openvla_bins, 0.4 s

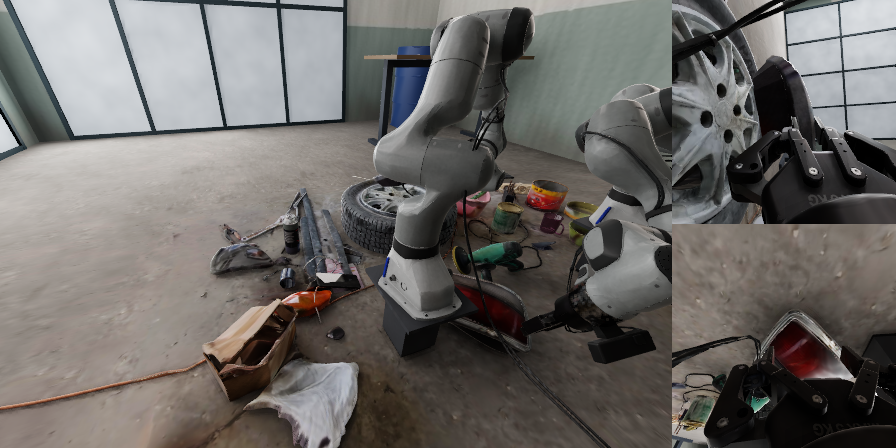R 514 266 699, -5 59 80, -98 14 -17, 87. L 353 -237 1195, -63 -27 73, 1 -94 -34, 26. Camera 740, 0 -86 -51

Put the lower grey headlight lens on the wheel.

128 128 128 128 128 128 255 166 121 152 125 155 141 0
